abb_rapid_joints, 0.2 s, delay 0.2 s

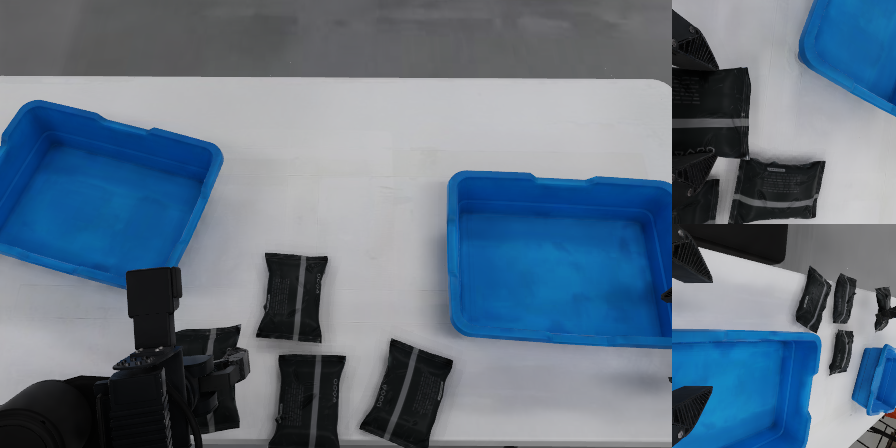R joints -24 -62 43 -48 -36 -47 80, 382 -392 109, 11 79 -61, 99 -1 17, 90. L joints -16 53 -53 -132 101 17 79, 339 151 72, 46 1 -89, 13 -99 6, 73. Camera 129 -21 845, 46 2 -89, 5 -100 0
T_ROB_R: MoveAbsJ [-24.1,-62.3,42.7,-47.6,-36.1,-47.0,79.9], vmax, fine, tool0;
T_ROB_R: g_MoveTo 89.6;
T_ROB_L: MoveAbsJ [-16.5,53.2,-53.3,-131.7,101.5,17.2,78.6], vmax, fine, tool0;
T_ROB_L: g_MoveTo 72.9;

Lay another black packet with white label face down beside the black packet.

T_ROB_R: MoveAbsJ [-24.7,-61.1,42.2,-43.2,-34.5,-51.0,79.7], vmax, fine, tool0;
T_ROB_R: g_MoveTo 90.0;
T_ROB_L: MoveAbsJ [-18.0,51.8,-53.9,-129.8,103.7,19.1,81.5], vmax, fine, tool0;
T_ROB_L: g_MoveTo 31.8;
